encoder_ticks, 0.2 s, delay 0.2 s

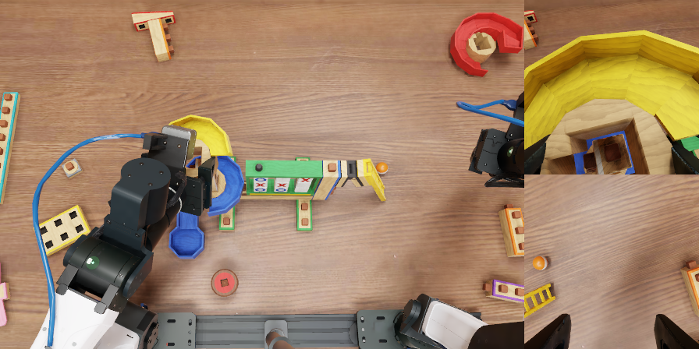R joints -21 78 74 -69 -1 -2, 270 -355 220, 28 -10 -96, -32 -95 0, 52. L joints -25 47 42 -30 -3 -10, 267 140 244, 77 -29 -57, -28 -95 11, 63. Camera 26 42 910, 31 -2 -95, -1 -100 2
1807,2939,2889,1261,2038,2020,52,1769,2579,2521,1712,2008,1939,63

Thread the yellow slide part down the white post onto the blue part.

1807,2939,2889,1261,2038,2020,52,1768,2570,2475,1754,2010,1938,22
